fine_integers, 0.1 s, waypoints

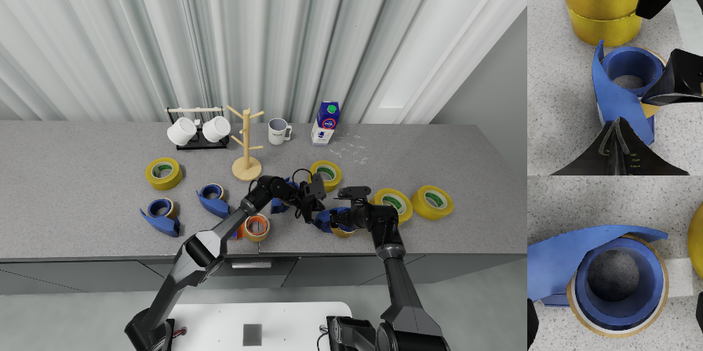R 310 -322 97, 39 -12 -91, -2 -99 12, 100. L 344 -227 109, 0 -80 -60, -100 -1 1, 0. Camera 0 1 783, 57 -5 -82, -2 -100 4
30954,-32234,9685,29616,39,6012,9980,34358,-22672,10876,16806,-16545,8281,0

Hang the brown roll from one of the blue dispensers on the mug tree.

31079,-32330,9129,29589,-68,6049,9980,34321,-22697,10948,16768,-16511,8326,0
